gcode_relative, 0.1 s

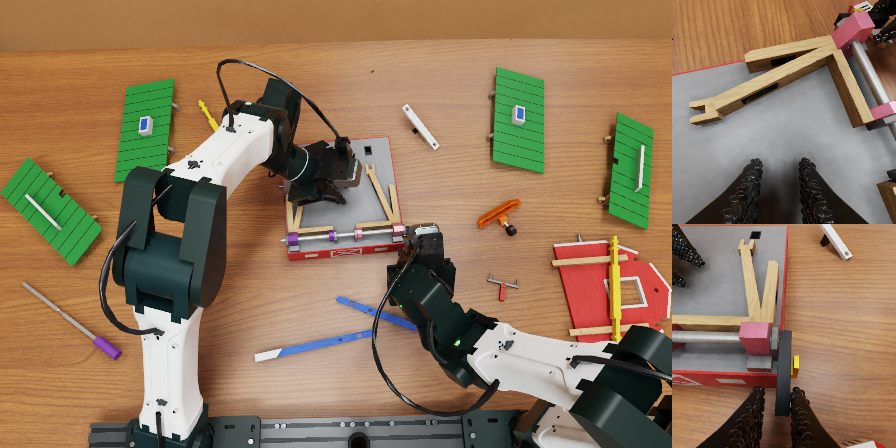R 284 -91 55, 80 9 -59, 10 -99 0, 15. L 398 18 58, -13 -69 -72, -98 19 0, 23. Camera 67 33 789, 35 0 -94, -2 -100 0

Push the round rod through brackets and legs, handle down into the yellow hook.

T1 G91 G1 X-1.4 Y0.1 Z1.2 A0.2 B-0.1 C0.0 S22.5
T2 G91 G1 X0.0 Y0.0 Z0.0 A0.0 B0.0 C0.0 S24.0
